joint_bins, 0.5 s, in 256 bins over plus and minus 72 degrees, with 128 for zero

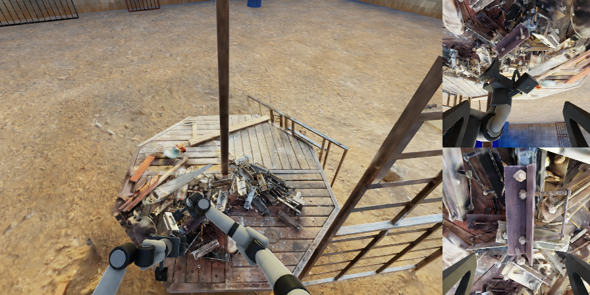R joints -45 -18 -48 -67 -59 14 -95, 496 194 236, 6 3 -100, 73 68 7, 84. L joints 51 82 116 -136 28 -68 -93, 272 240 425, 56 -5 -83, 4 100 -3, 89. Camera -48 49 1278, 71 1 -71, 4 -100 2

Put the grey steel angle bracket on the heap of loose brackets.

117 140 120 115 145 137 128 255 128 128 128 128 128 128 128 252
